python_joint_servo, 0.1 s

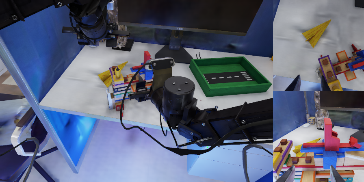R joints 47 88 36 47 29 6, 352 -36 190, 94 32 -13, 32 -95 -6, 48. L joints -35 102 110 -63 -24 -25, 400 102 275, 62 -1 -78, -5 -100 -3, 28. Camera -57 8 536, 71 -2 -71, 0 -100 3
right.servo_j([0.812, 1.539, 0.630, 0.813, 0.513, 0.105])
right.gripper.move(0.048)
left.servo_j([-0.605, 1.788, 1.922, -1.099, -0.411, -0.438])
left.gripper.move(0.028)

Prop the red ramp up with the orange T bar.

right.servo_j([0.842, 1.645, 0.534, 1.046, 0.554, 0.069])
right.gripper.move(0.047)
left.servo_j([-0.701, 1.916, 2.073, -1.167, -0.570, -0.596])
